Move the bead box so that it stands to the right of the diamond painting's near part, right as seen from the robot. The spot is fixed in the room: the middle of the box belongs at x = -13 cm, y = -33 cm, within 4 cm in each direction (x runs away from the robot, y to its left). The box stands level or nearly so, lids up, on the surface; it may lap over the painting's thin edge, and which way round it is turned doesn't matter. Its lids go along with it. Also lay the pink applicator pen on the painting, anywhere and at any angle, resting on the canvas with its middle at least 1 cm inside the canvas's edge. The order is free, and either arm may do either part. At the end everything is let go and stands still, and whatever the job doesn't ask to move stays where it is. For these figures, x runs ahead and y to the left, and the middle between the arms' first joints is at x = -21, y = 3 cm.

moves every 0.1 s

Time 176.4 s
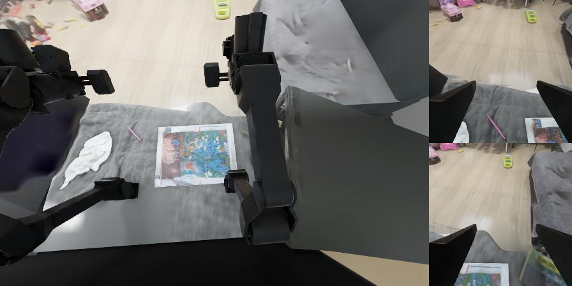C572 R520591339495564576600498508086 L408592332497564577600499505086

L499508497497498498460
L498515495494497496460
L497529489488493493473
L496541486483490491494
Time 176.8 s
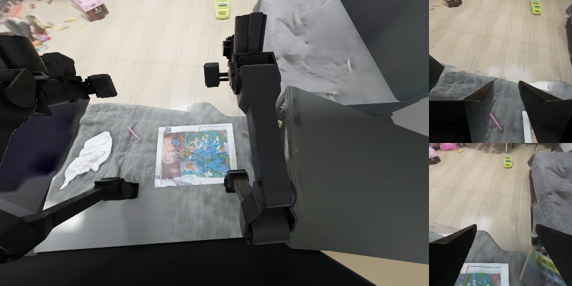C572 R520591339495564576600498508086 L407600329497573569599493512041

L495551482479485488510
L494557480477483488500
L493560479476482489500
L494560479476481489500
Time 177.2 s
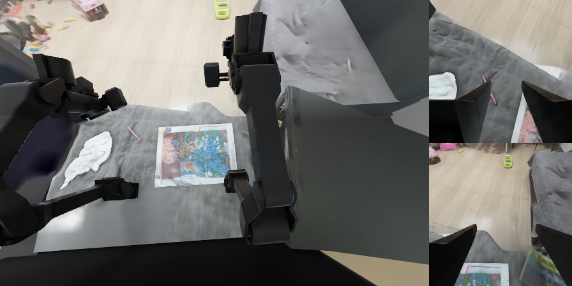C572 R520591339495564576600498508086 L405623321497591541591486538043

L495560481476480491500
L495560482476480492500
L496554485478482494500
L497548487480484495500
